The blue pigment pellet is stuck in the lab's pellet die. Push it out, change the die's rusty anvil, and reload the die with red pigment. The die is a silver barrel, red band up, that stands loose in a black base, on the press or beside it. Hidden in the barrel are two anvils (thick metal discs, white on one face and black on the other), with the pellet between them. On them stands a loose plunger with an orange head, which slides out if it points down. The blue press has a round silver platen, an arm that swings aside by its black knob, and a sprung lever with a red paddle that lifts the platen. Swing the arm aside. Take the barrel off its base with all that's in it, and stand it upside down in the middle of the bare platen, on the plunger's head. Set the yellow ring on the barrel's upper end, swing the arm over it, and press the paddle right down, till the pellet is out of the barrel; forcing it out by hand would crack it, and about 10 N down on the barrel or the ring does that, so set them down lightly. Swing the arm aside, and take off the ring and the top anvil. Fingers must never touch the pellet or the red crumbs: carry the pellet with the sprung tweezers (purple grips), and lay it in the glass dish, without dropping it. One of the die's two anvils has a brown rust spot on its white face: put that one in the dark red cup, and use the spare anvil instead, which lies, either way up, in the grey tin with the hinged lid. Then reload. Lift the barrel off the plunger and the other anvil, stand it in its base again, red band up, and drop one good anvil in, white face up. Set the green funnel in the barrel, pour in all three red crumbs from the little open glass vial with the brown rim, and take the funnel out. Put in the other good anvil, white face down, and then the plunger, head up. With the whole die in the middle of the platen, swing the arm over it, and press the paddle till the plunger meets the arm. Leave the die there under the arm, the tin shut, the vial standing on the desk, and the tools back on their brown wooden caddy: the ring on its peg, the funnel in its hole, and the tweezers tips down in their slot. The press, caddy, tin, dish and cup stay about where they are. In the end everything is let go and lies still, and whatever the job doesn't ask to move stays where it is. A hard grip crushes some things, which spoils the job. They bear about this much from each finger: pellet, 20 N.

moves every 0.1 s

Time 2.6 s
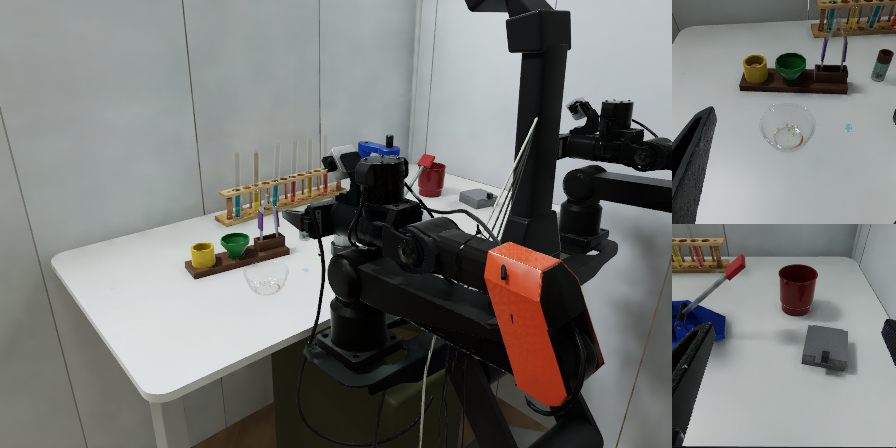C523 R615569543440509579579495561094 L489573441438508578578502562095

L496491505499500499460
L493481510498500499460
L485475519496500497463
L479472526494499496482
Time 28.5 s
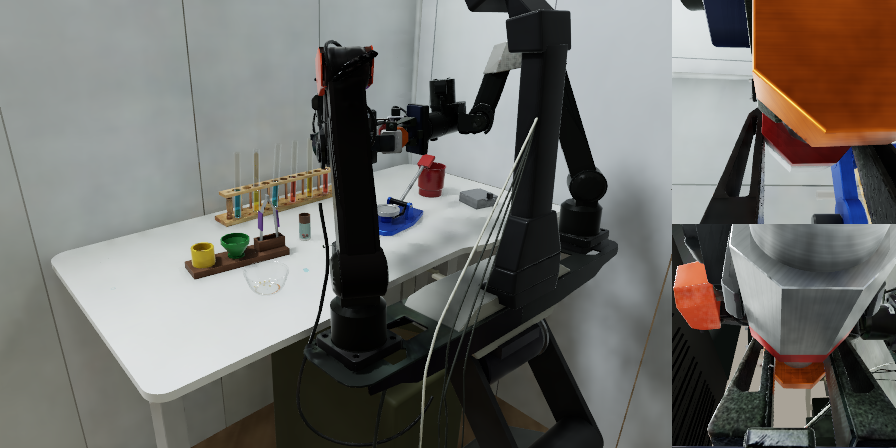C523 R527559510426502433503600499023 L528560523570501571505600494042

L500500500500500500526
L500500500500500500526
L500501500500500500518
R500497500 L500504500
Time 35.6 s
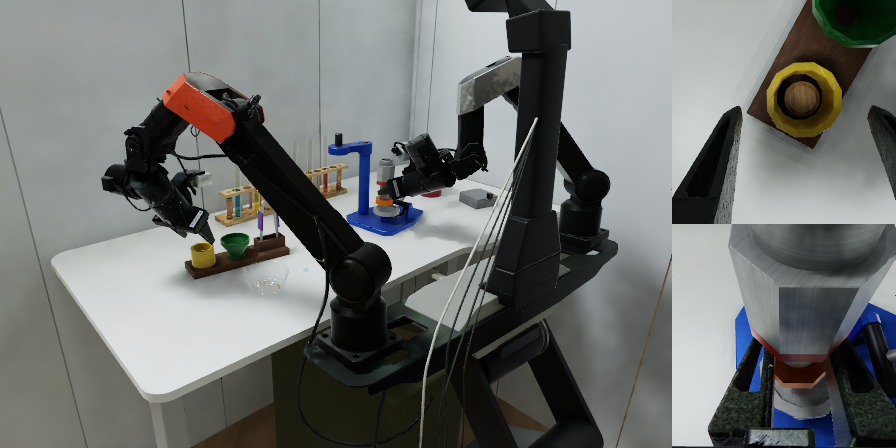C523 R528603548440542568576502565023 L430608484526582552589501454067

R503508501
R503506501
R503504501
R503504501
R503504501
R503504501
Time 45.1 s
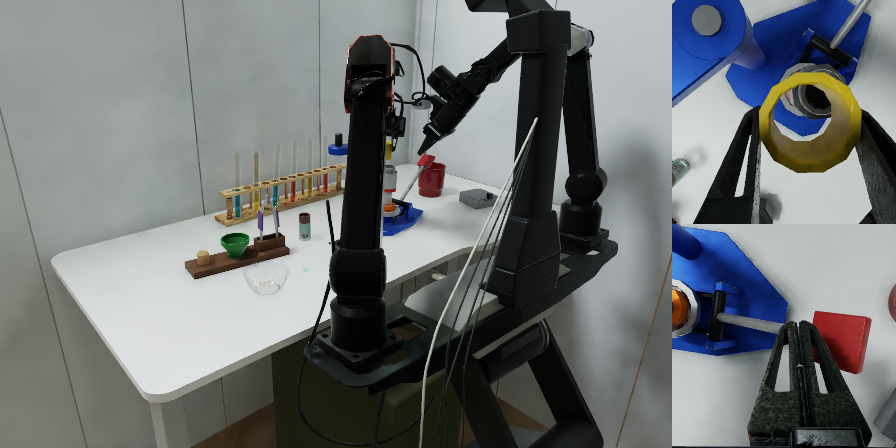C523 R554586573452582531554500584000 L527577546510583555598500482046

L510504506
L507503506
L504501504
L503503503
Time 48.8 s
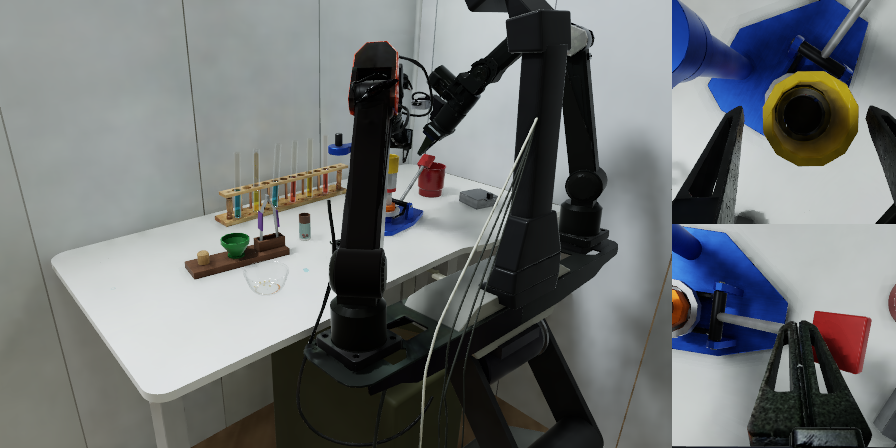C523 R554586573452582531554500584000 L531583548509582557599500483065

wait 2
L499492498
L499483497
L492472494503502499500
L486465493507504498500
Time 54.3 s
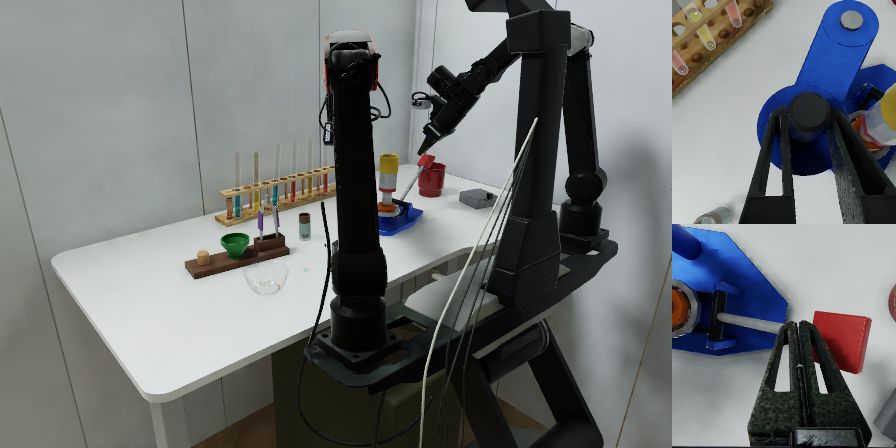C523 R554586573452582531554500584000 L508574545508551585599501490020

L540495491501486499500
L541496499501487499500
L539498504501488500500
L529499504500494500500
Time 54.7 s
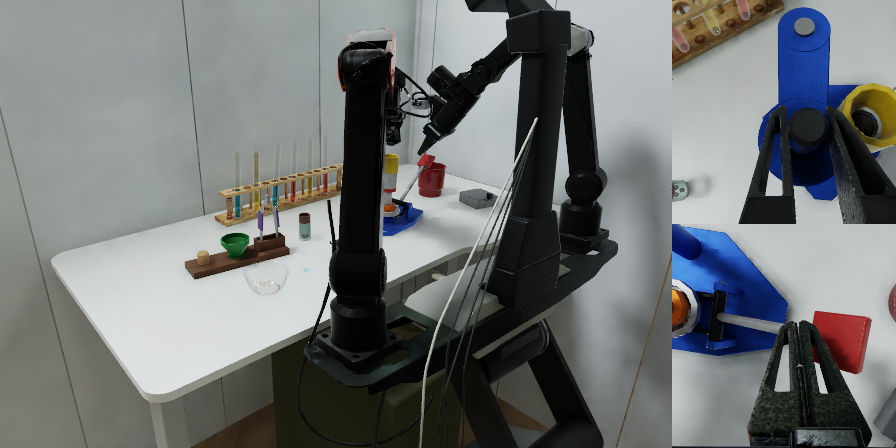C523 R554586573452582531554500584000 L519572543487550586599500514020

L524502506500495500500
L518502507500492500500
L519502507500493500500
L518503507499495500500
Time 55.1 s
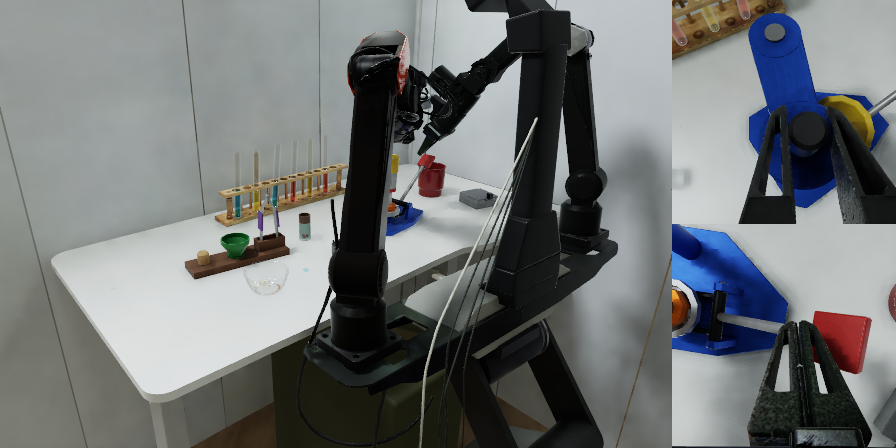C523 R554586573452582531554500584000 L525572545478549584597500525020

L514503507499496500500
L511503506500497500500
L509503505500497500500
L509503505499498500500
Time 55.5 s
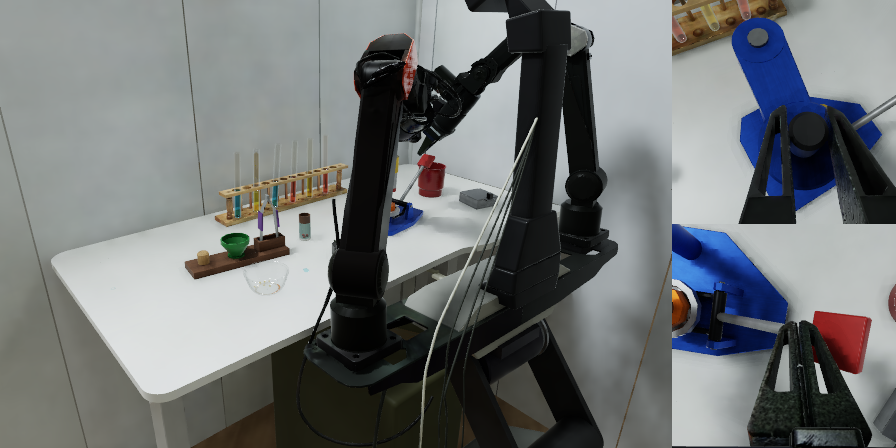C523 R554586573452582531554500584000 L529572548472549583595500532020

L509503506499498500500
L507503505
L505503502
L503503500
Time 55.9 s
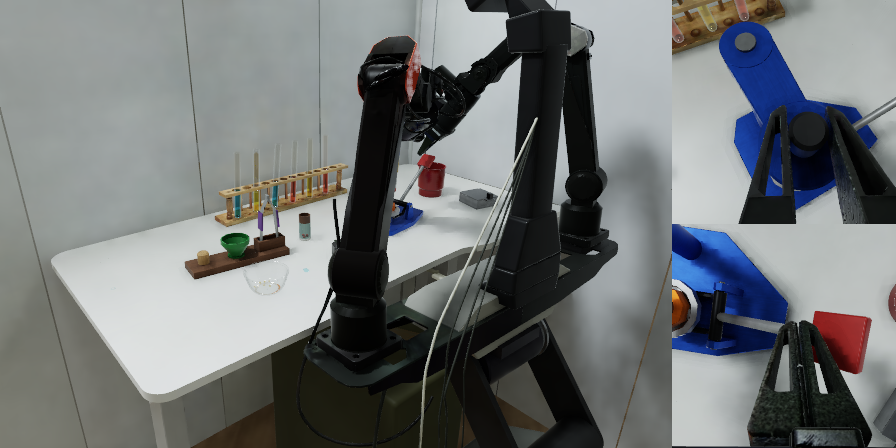C523 R554586573452582531554500584000 L530572549471549582594500533020

L502502499
L502502500
L502502500
L502501500
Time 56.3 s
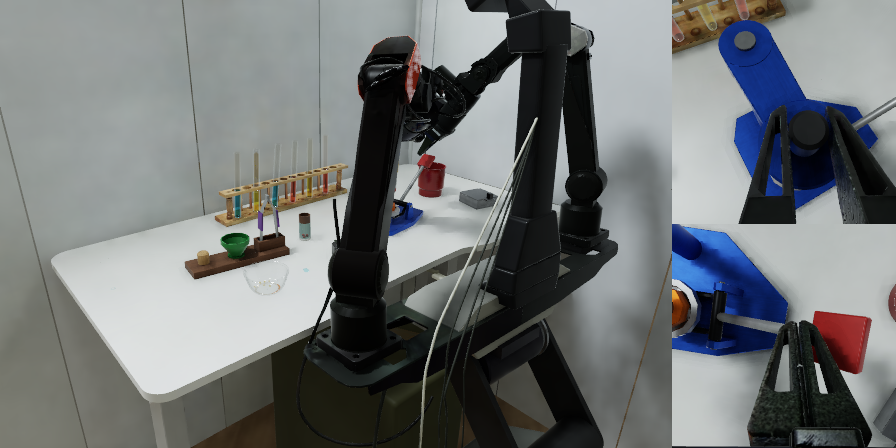C523 R554586573452582531554500584000 L530572549471549582594501533020

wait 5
R502503501
R504506503
R506509506
R509512507
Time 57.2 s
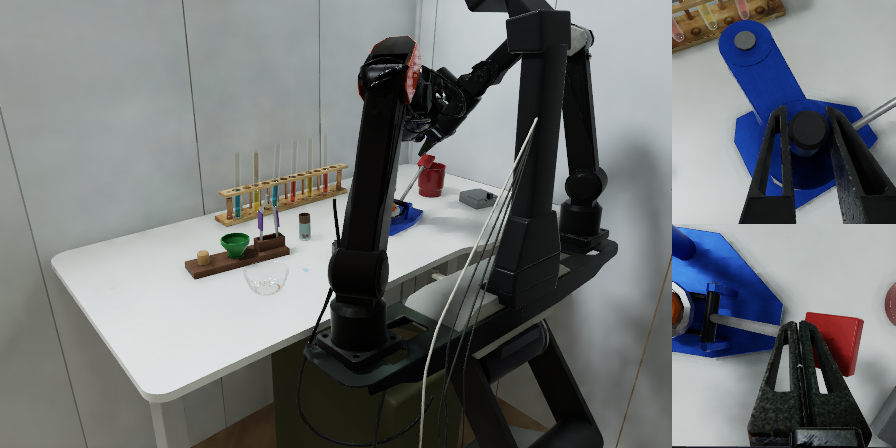C523 R555587575451581532554500584000 L530572549471550582594501534020

R509513507
R509512507
R508512506
R508513507
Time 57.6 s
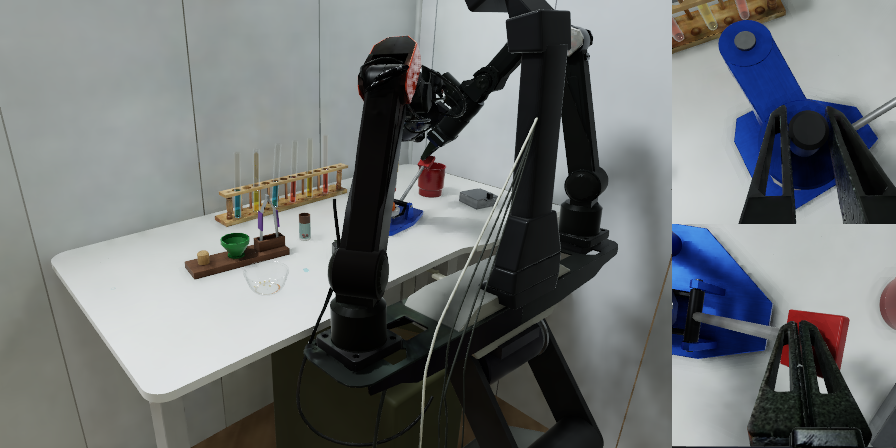C523 R556590577450580531553500585000 L530572549471550582594501534020

R510516507
R510517507499501497500
R511519507499502496500
R513522507499503496500
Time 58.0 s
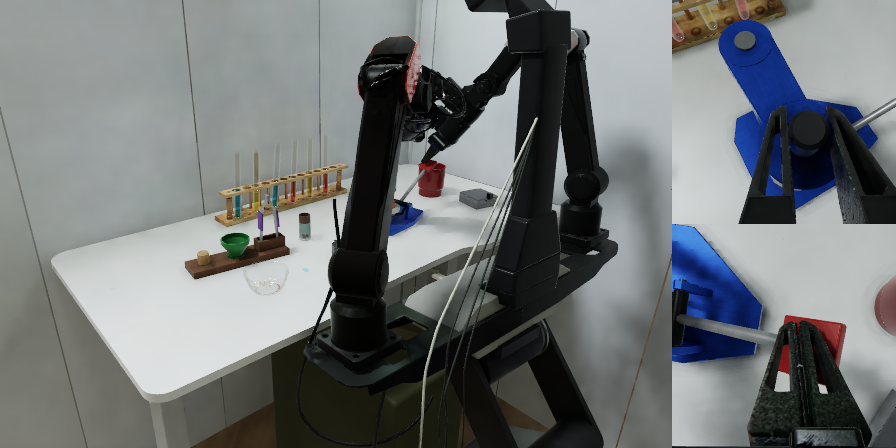C523 R558594580449580532553500585000 L530572549471550582594501534020

R513522506499502497500
R511519504
R510520504499501497500
R510520503499501497500
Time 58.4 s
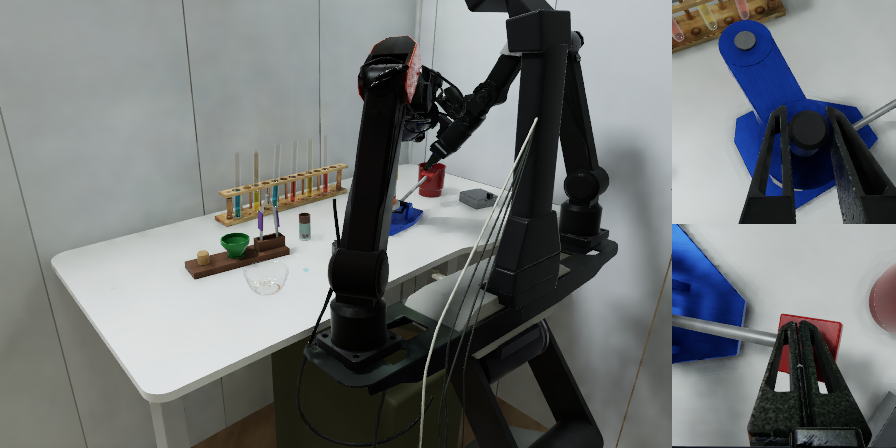C523 R560600582450580532553499585000 L530572549471550582594501534020

R509520503498501498500
R509519502
R508515501499501497500
R507513500499501497500
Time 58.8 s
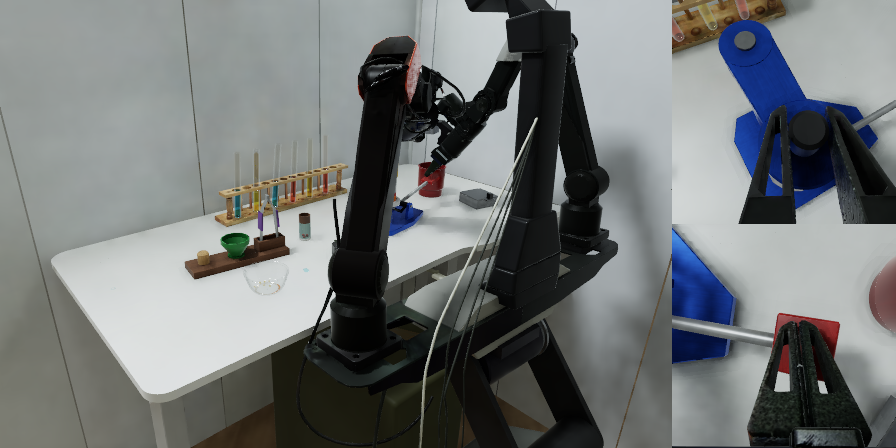C523 R561604583450580532554500584000 L530572549471550582594501534020

R506513500
R507515500
R506513500
R506512500
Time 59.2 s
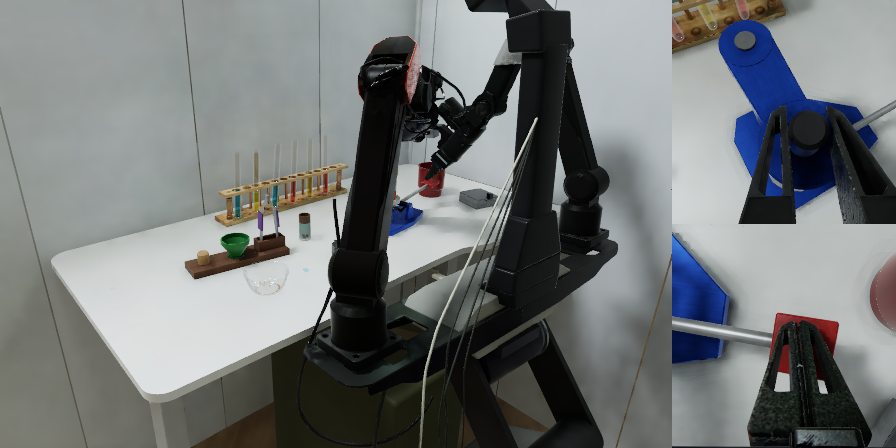C523 R561606584450581532554500584000 L530572549471550582594501534020

R506513500
R506512499
R507511497498500497500
R507511497498500497500
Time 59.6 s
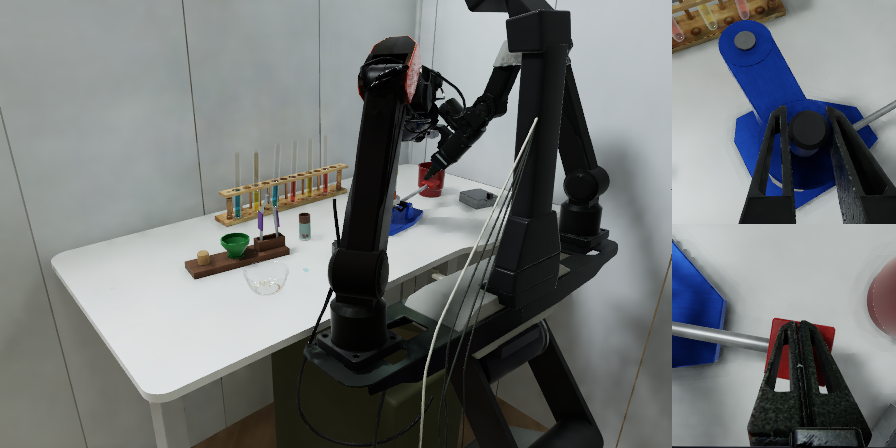C523 R561606584449579533553499585000 L530572549471550582594501534020

R507511497497501497500
R507511497497501496500
R507511496498501496500
R507511496498501497500
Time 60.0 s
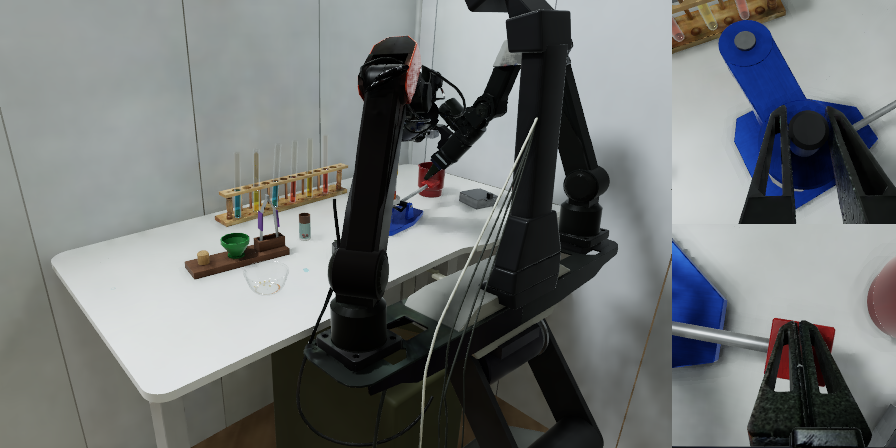C523 R561606584449579533553499585000 L530572549471550582594501534020

R507511497498501497500
R507511496497501496500
R507511496497501496500
R507511496497501496500
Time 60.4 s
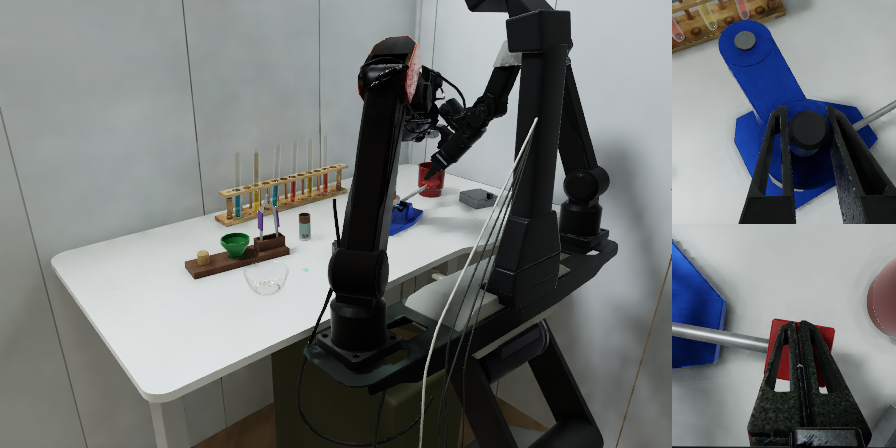C523 R561606584449579533553499585000 L530572549471550582594501534020

R506505496498501496500
R504498495498501497500
R502490493498500497500
R499483493
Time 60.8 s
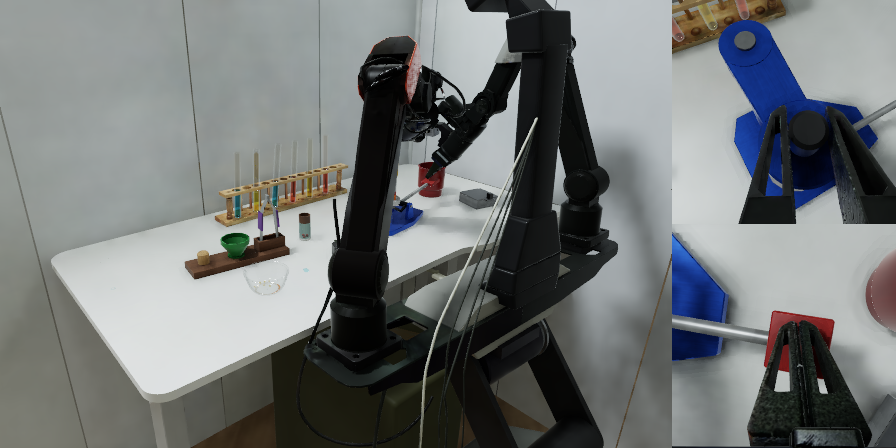C523 R562604583451581532554499584000 L530572549471550582594501534020

R496480492
R495480491
R494480490
R493481489
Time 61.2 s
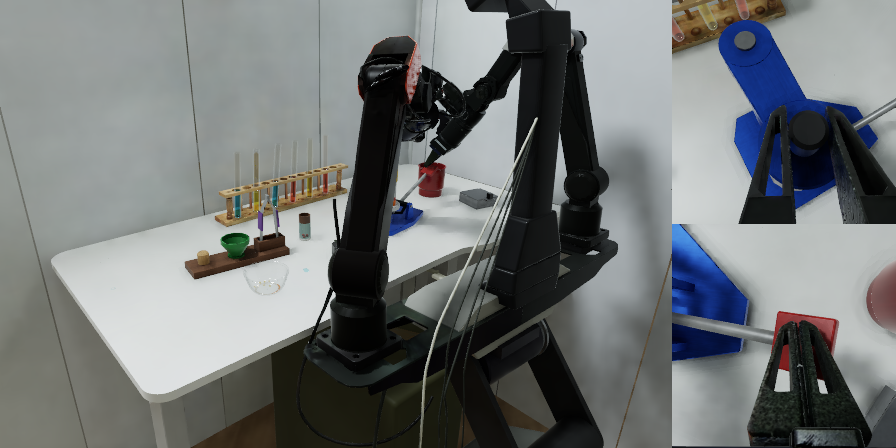C523 R559595581451581532554499584000 L530572549471550582594501534020

R492482488
R492483487
R491484487
R491485486
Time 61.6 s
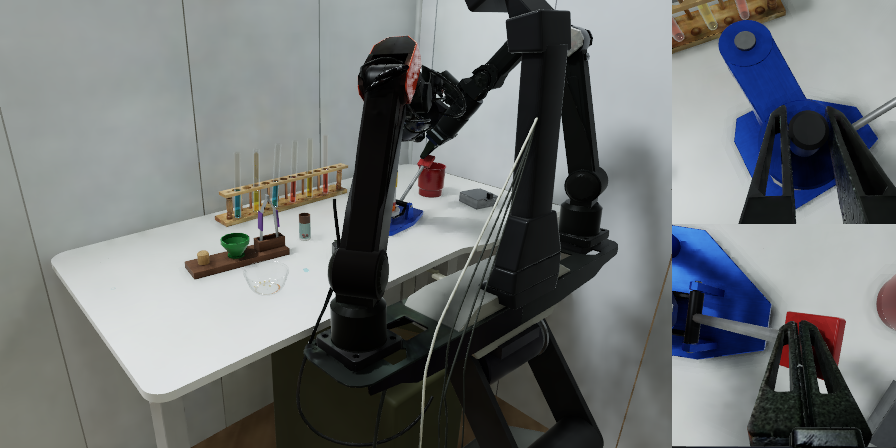C523 R556589576452582531554499584000 L530572549471550582594501534020

R492488488
R491487490
R494491495
R497496498
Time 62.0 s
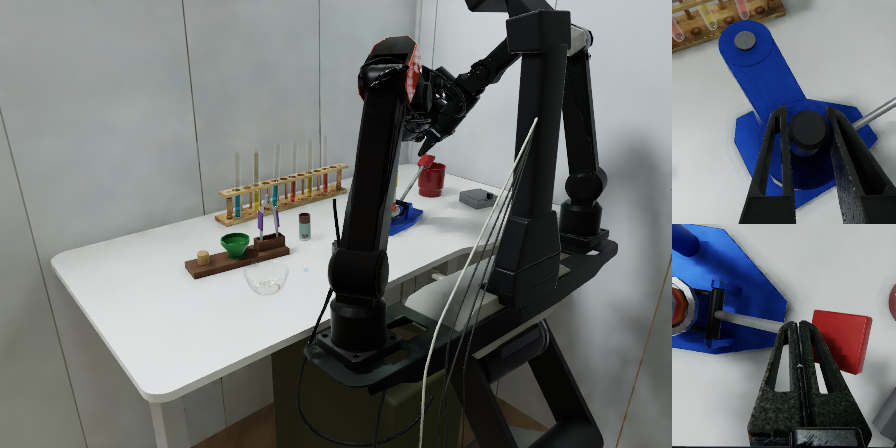C523 R554587573452582531553499585000 L530572549471550582594501534020

R500498500
hold
L495500495500503500500
L489500490500507500500
L480499484500512500500
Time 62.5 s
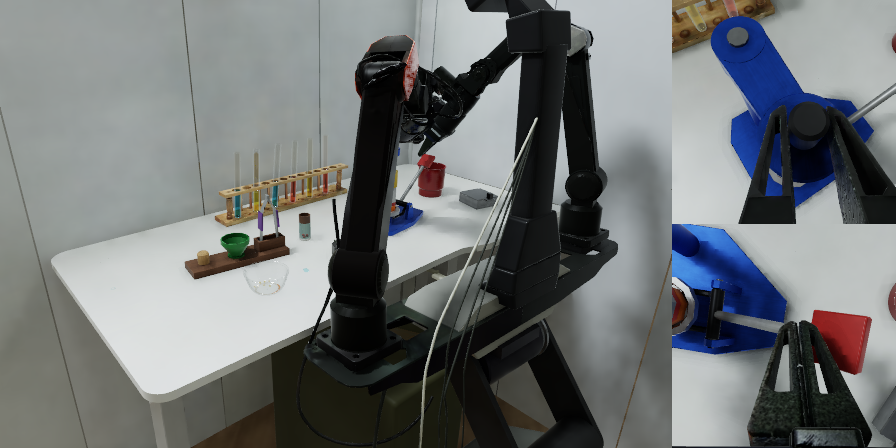C523 R554587573452582531554499584000 L531573548480550584597500524020

L469496481500513500500
L459492484501513500500
L451493487501512501500
L448491495502511501500
